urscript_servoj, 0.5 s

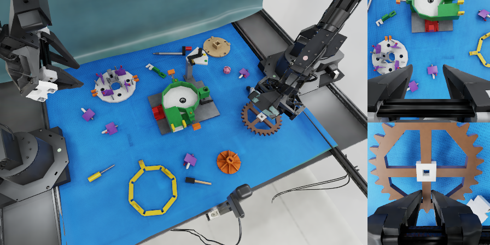R joints 32 -10 55 0 43 16, -116 -283 48, 0 0 -100, 96 29 0, 12. L joints 7 -45 35 -2 64 12, 25 226 299, 6 -57 -82, -99 4 -10, 42. Camera -331 135 646, 42 -20 -89, -39 -92 2
servoj([0.5627, -0.1802, 0.9609, 0.0039, 0.7530, 0.2725]) # right
rq_move(208) # right
servoj([0.1227, -0.7812, 0.6149, -0.0276, 1.1144, 0.2032]) # left
rq_move(89) # left

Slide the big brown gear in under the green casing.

servoj([0.3789, -0.2402, 0.8917, 0.0044, 0.8823, 0.4576]) # right
rq_move(255) # right
rq_move(87) # left
